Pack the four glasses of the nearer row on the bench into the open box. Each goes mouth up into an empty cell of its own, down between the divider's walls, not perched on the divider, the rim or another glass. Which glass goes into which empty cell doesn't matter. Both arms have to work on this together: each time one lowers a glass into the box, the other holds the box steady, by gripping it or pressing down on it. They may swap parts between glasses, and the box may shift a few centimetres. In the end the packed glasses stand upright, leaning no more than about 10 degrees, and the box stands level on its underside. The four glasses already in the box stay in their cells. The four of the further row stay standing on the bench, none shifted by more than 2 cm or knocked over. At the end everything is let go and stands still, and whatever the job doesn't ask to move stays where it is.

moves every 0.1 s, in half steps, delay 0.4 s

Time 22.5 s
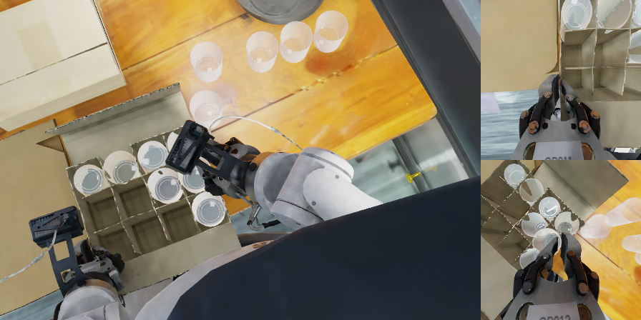C580 R480754297437572530545501590004e578703225 L439761263481585549594500535002e459667164

R500498500500500498513
R503478519500504500510
R506460536498508500500
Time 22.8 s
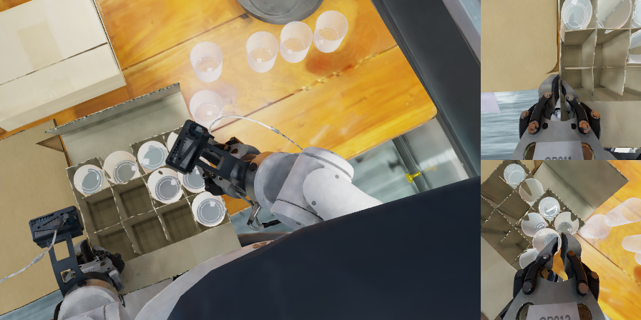C580 R480754297437572531545501590004e578703225 L439761263481585549594500535002e459667164

R512464579495518495500
R516478611493526493500
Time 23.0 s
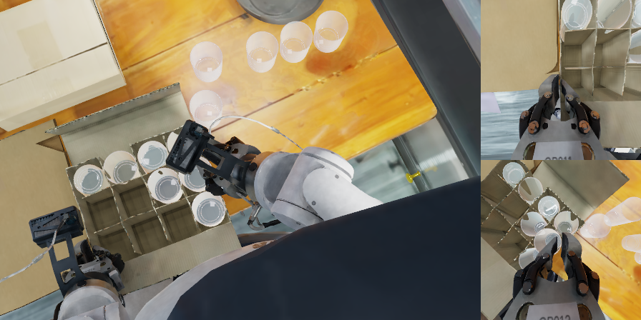C580 R481755297438572531544500590013e578703225 L439761263481585549594500535002e459667164

R517502607493526495500
R515524586492522497500
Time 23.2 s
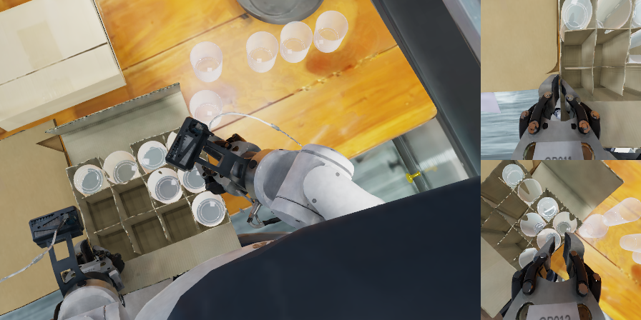C580 R481751300439573531547501588015e576703227 L439761263481585549594500535002e459667164

R512532555494514497500
R507524540496508497500
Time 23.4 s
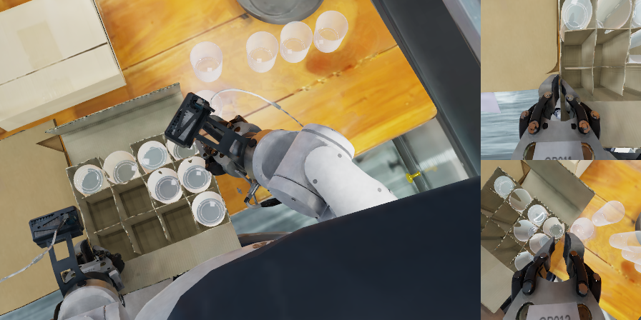C580 R482749308443575534552502585015e574703230 L439761263481585549594500535002e459667164

R505514519
R503502507
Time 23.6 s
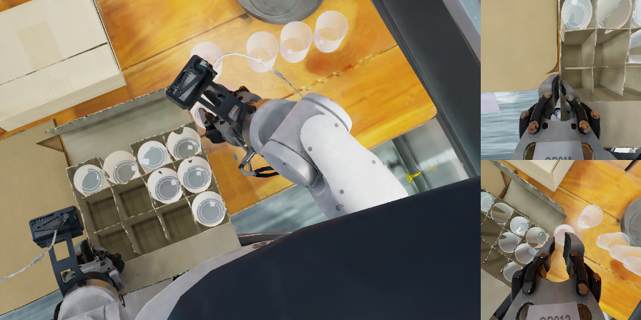C580 R484750318447576537560503580015e569703235 L439761263481585549594500535002e459667164

hold
hold
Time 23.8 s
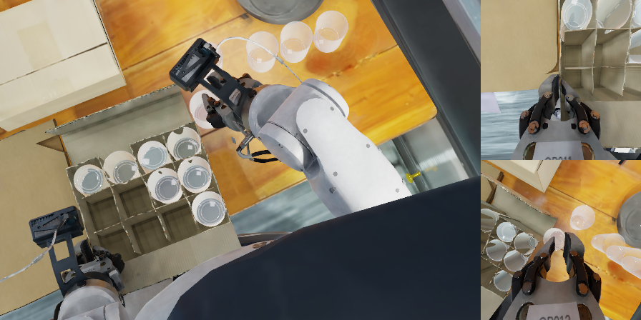C580 R485753323449577538563503578015e567702238 L439761263481585549594500535002e459667164

R498518498
R498534498
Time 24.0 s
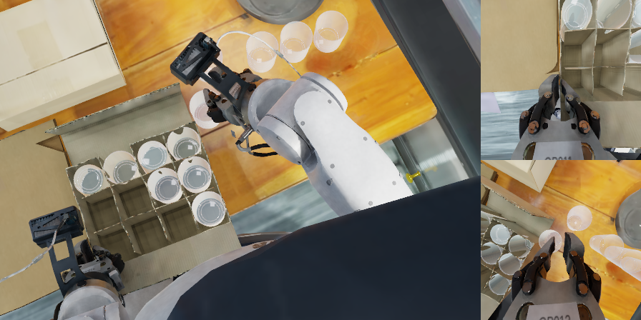C580 R485754325450578538564503577015e566702240 L439761263481585549594500535002e459667164

R500538498
R500532498
R498518498500500498484
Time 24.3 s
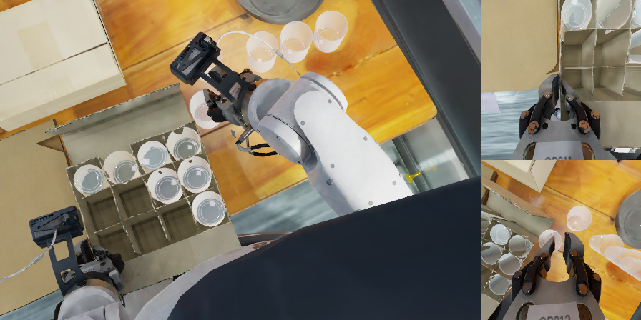C580 R485754325450578538564503577015e566702240 L439761263481585549594500535002e459667164

R500508498500500498484
R498500498500500500493
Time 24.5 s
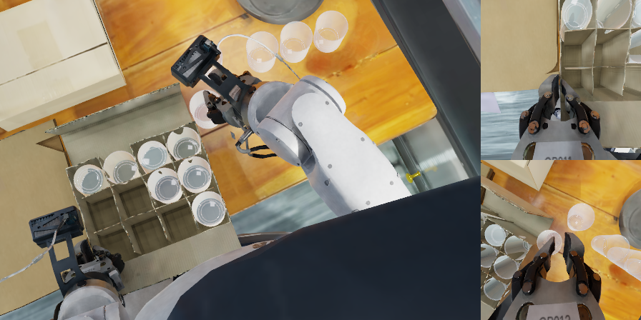C580 R485758325450578538564504577015e566702240 L439761263481585549594500535002e459667164

hold
hold
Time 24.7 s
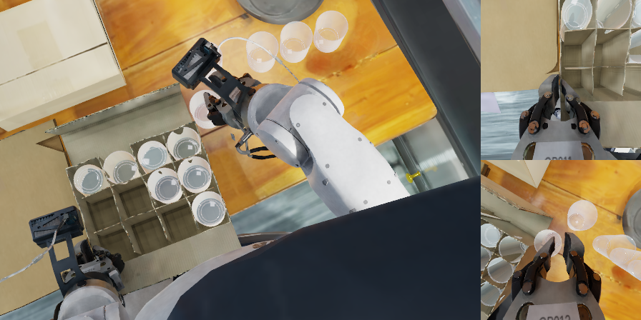C580 R485760325450578538564503577011e566702240 L439761263481585549594500535002e459667164

hold
R515494495
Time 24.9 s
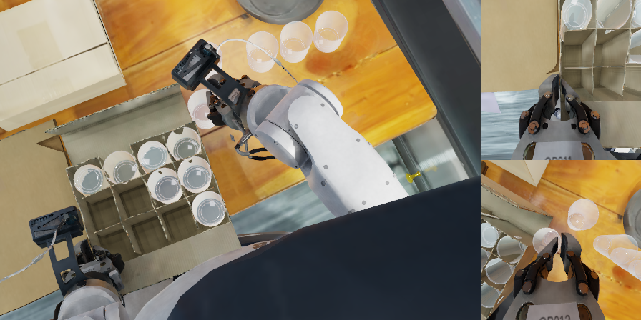C580 R485761325450578538564503577004e566702240 L439761263481585549594500535002e459667164

R532486492
R559472486
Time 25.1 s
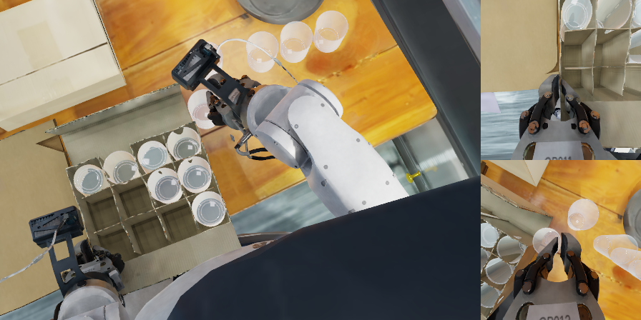C580 R485761325450578538564503577004e566702240 L439761263481585549594500535002e459667164

R577460481
R564438459500490500497
R544418439500478500497
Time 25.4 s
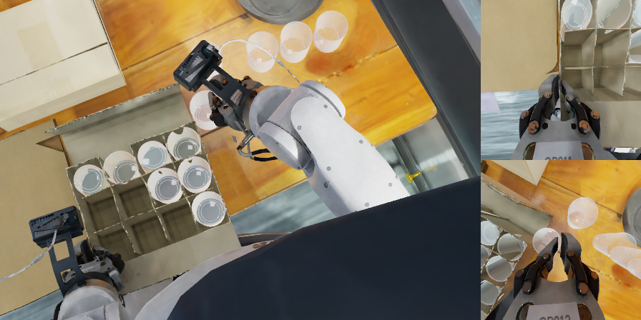C580 R487760324450578538564503577004e568702239 L439761263481585549594500535002e459667164

R495410428502466502497
R459416423502460502497
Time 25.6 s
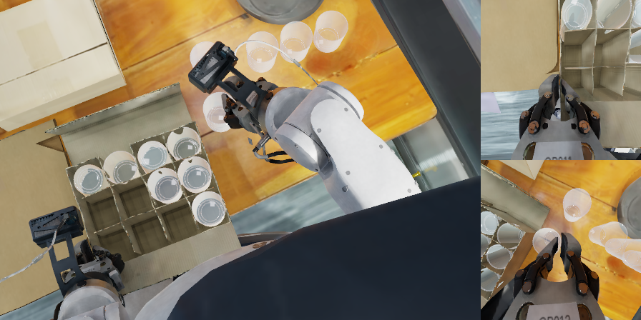C580 R496756322451578538564503577004e574703235 L439761263481585549594500535002e459667164

R435434411502456502497
R429448408504456503497
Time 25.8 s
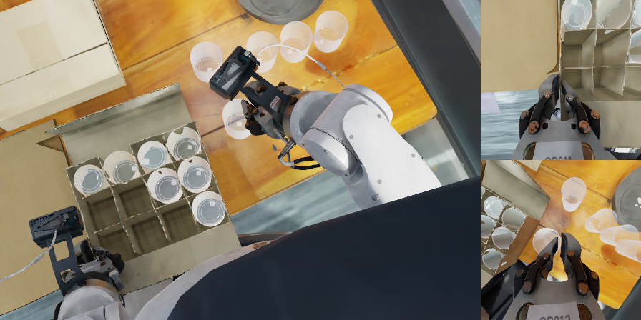C580 R500750317449579534559504580004e578703232 L439761263481585549594500535002e459667164

R422476402502456502497
R418496402500456502497
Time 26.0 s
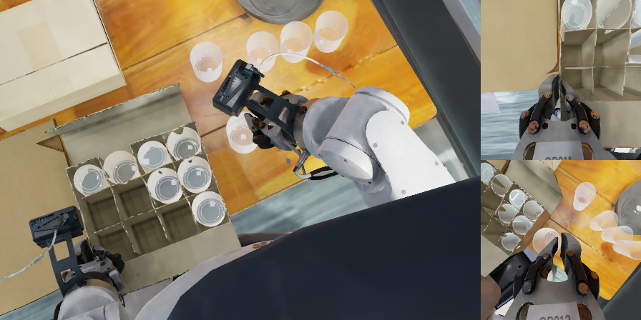C580 R497740307443579525545504589004e581702231 L439761263481585549594500535002e459667164

R427514420500464500497
R436522439500470500497e482500529
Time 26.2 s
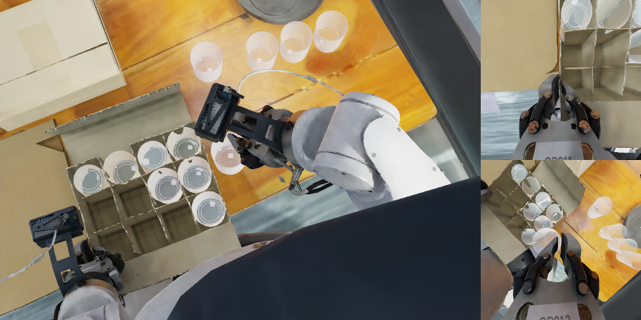C580 R492736300441578518534504594004e581703232 L439761263481585549594500535002e459667164

R453520459500480500497e488498530
R466516473500486498497
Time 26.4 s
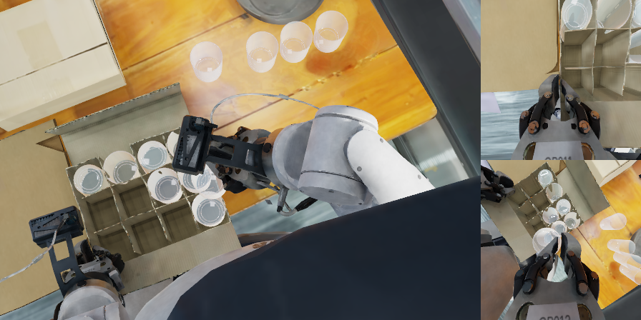C580 R484734290438578509518503598003e579703232 L439761263481585549594500535002e459667164

R482508489500494498497
R494502499
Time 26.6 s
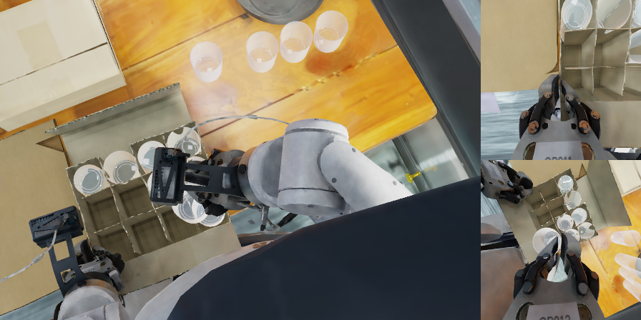C580 R475736280437578500504504600003e577703235 L439761263481585549594500535002e459667164

hold
hold
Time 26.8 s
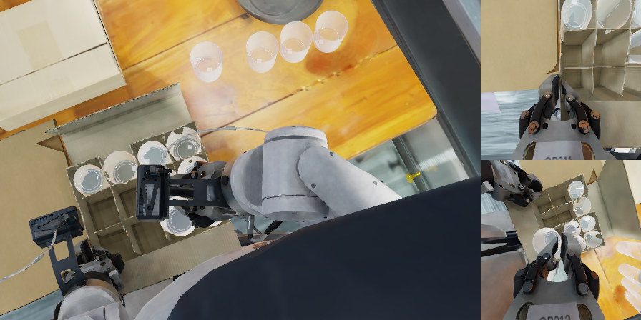C580 R472738278437578497500503600003e576703236 L439761263481585549594500535002e459667164

hold
hold
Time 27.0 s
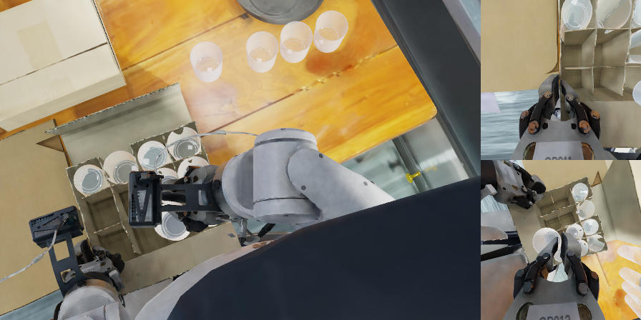C580 R471738277438578496498503600003e575703237 L439761263481585549594500535002e459667164

hold
R501500504504500503497
R502500509507500507497
R503512505503498505497
R502524498
R502538500
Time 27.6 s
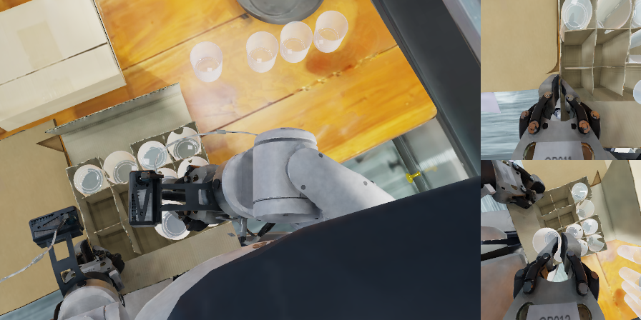C580 R471738278437578497498502600003e575703237 L439761263481585549594500535002e459667164

R502548498
R503556494
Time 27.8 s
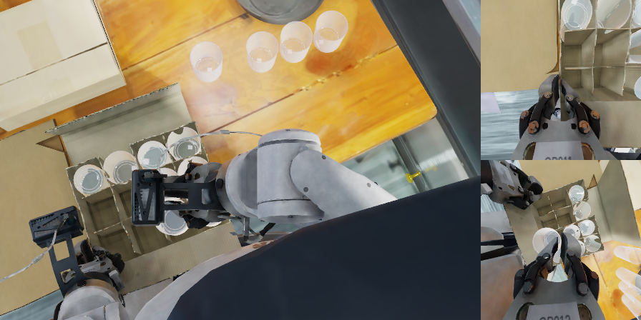C580 R471739278435576498497500600003e576703237 L439761263481585549594500535002e459667164

R503558494
R503548494
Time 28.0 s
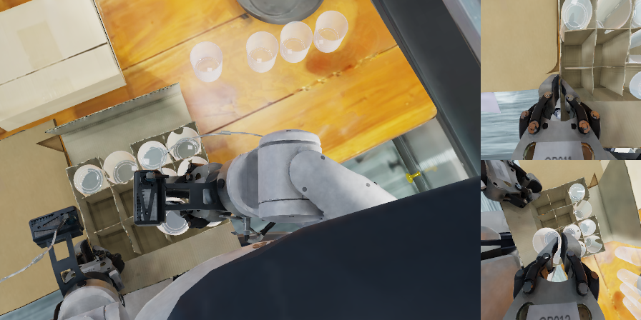C580 R471741279435576498498500600003e577703237 L439761263481585549594500535002e459667164

R503538494
R501522496
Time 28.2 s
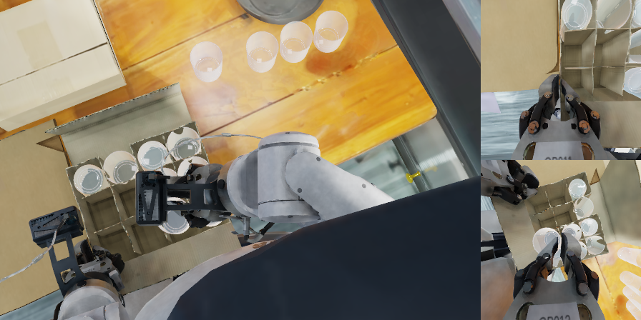C580 R471746279435576499498500600003e577703237 L439761263481585549594500535002e459667164

R503514496
R502506498
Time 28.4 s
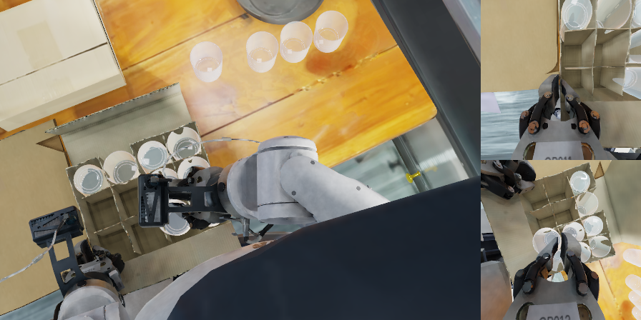C580 R471751279435576498498500600003e577702237 L439761263481585549594500535002e459667164

hold
hold
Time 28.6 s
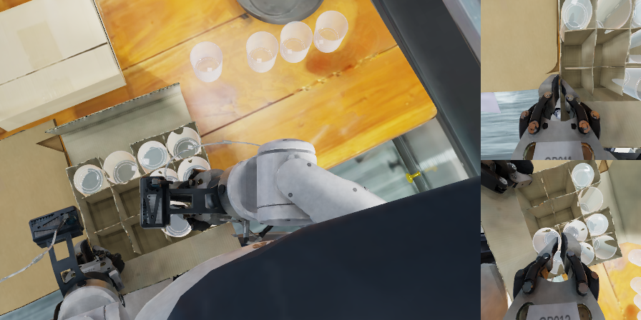C580 R471754279435576498498500600003e577702237 L439761263481585549594500535002e459667164

hold
R500500500500500500514
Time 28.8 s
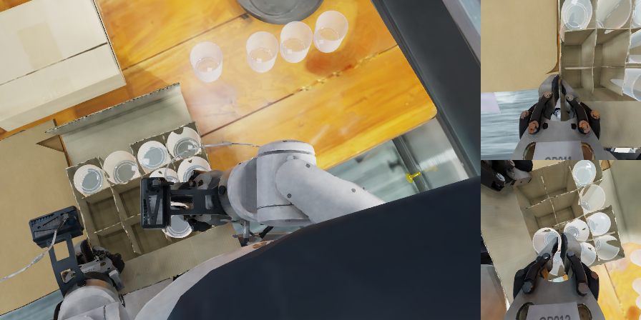C580 R471755279435576498498501600003e577702237 L439761263481585549594500535002e459667164

R500498500500500500513
R500490500500500500514
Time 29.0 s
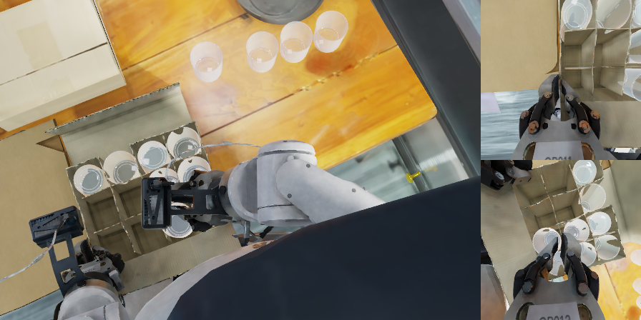C580 R471755279435576498498501600003e578702237 L439761263481585549594500535002e459667164

R500482500500500500507
R506458503500500500519 L500500500500500500529
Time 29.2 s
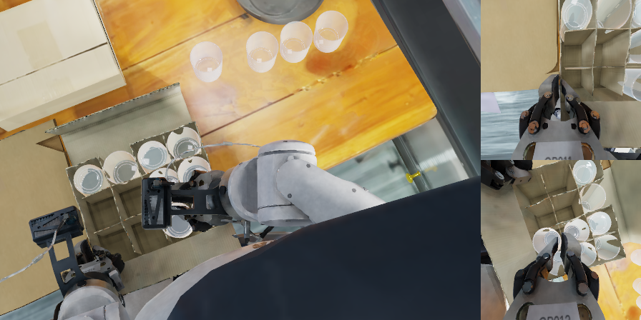C580 R471755279435576498497501600004e578702237 L439761263481585549594500535002e459667164

R513440504500502500516 L500498500500500500529
R520434512502502502525 L500480500500500500520
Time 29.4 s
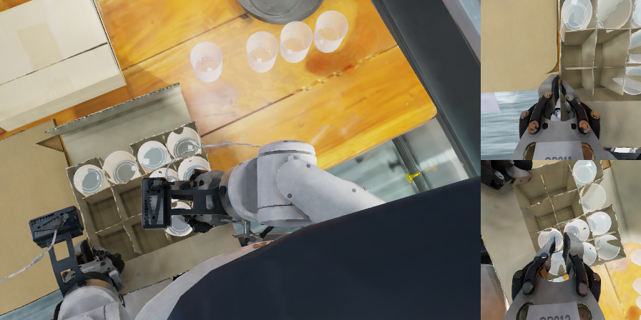C580 R471755278436577498497500600016e578702237 L439761263481585549594500535002e459667164

R528440513502500502518 L500462500
R530456514500500502520 L493444495500500500516
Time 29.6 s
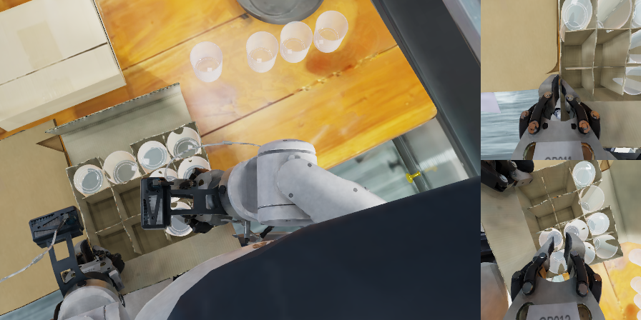C580 R472752278436577497497501600024e578702237 L439761263481585549594500535009e459667164

R526468513500502502513 L485432491500500500515
R518482511502502500507 L477448490500500500524
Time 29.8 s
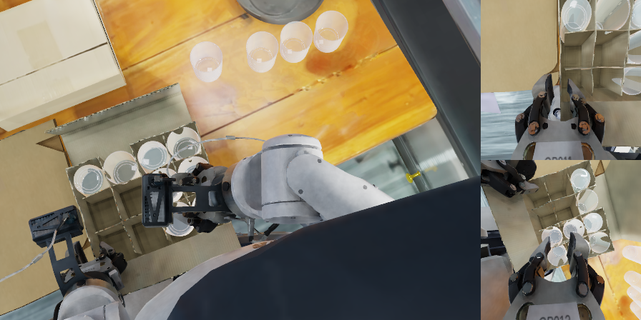C580 R473747279436577498497501600035e579702236 L439760263481585550594500535027e459667164

R509488506 L474468489500500500516
R504494501 L484488489498500500509
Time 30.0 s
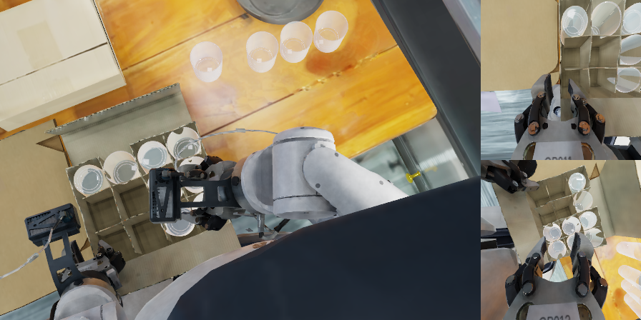C580 R477740280436576497497501600052e581702237 L439754263481585550594500535035e459664162

L495496493
L501500496
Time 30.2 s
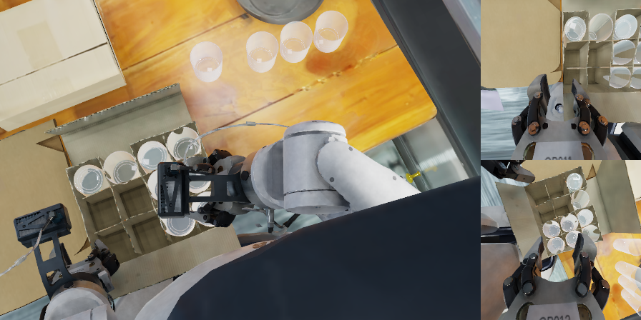C580 R479739282435576499498500600058e582702237 L437747262482584550594500535050e458661160

hold
hold
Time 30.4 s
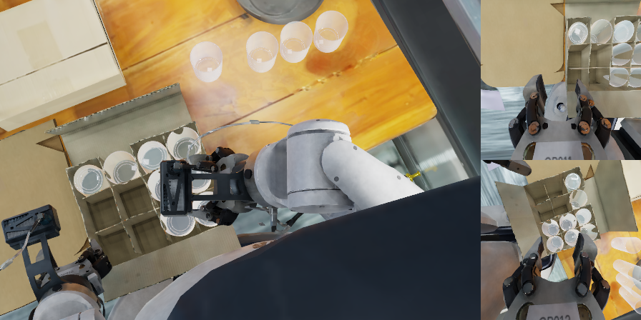C580 R479738282435576499498500600058e583702237 L435746262481585550594500535059e458660159

L501502496
hold
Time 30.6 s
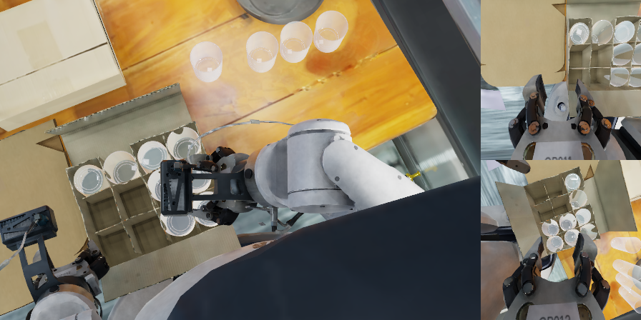C580 R479738282435576499498500600058e583702237 L435746261481585550594500535059e457660159

hold
hold
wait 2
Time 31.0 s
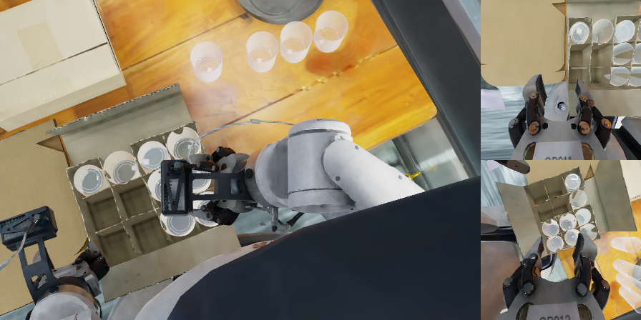C580 R479738282435576499498500600058e583702237 L435746261482585550594500535059e457660159

hold
hold
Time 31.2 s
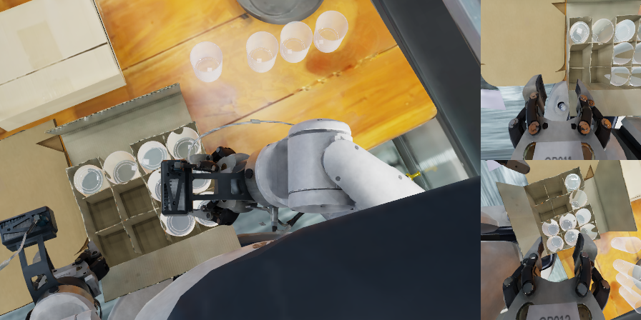C580 R479738282435576499498500600058e583702237 L435746261482585550594500535059e457660159

hold
hold
